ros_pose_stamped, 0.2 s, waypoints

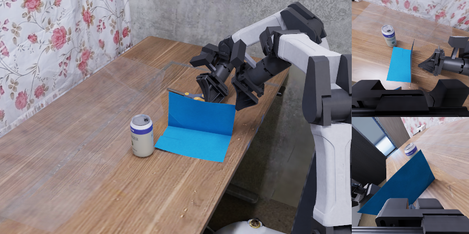R 415 -175 61, 19 87 -45, 76 -42 -49, 0. L 308 -128 151, 69 4 -72, 19 -97 13, 49. Camera 112 775 732, 33 -75 -57, -91 -41 0
right_pose: {position: {x: 0.4153, y: -0.1753, z: 0.0607}, orientation: {x: -0.789, y: -0.321, z: -0.294, w: 0.432}}
right_gripper: {position: 0.0000}
left_pose: {position: {x: 0.3084, y: -0.1280, z: 0.1512}, orientation: {x: 0.921, y: 0.114, z: 0.372, w: 0.026}}
left_gripper: {position: 0.0485}

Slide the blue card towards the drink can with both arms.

right_pose: {position: {x: 0.4096, y: -0.1712, z: 0.0546}, orientation: {x: -0.791, y: -0.313, z: -0.285, w: 0.441}}
left_pose: {position: {x: 0.3084, y: -0.1280, z: 0.1512}, orientation: {x: 0.921, y: 0.113, z: 0.373, w: 0.019}}
left_gripper: {position: 0.0480}
